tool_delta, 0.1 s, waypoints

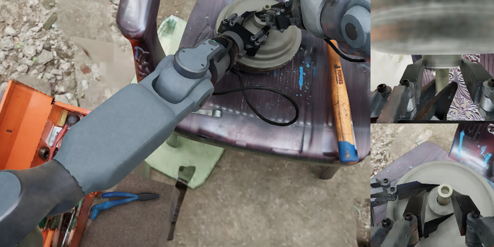R 117 782 429, -45 76 47, 85 19 49, 30. L 115 808 426, 55 51 66, -78 1 63, 41. Camera 859, -6 97 24, 100 6 0

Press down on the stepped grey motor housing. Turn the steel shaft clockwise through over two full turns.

R499506501522499477501 L500500500500499499480
